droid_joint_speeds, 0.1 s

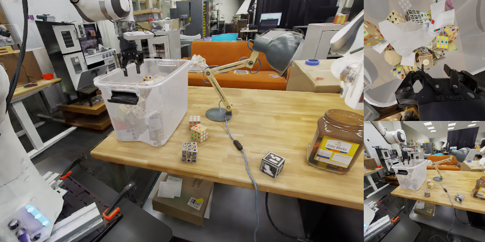R joints 15 20 8 -105 -4 121 -60, 571 229 264, -6 -4 -100, -99 11 6, 68. Camera -1 -468 486, 70 52 -49, 57 -82 -5

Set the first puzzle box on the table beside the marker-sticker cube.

[0.00, 0.10, 0.01, 0.09, 0.00, -0.02, -0.12, 0.23]
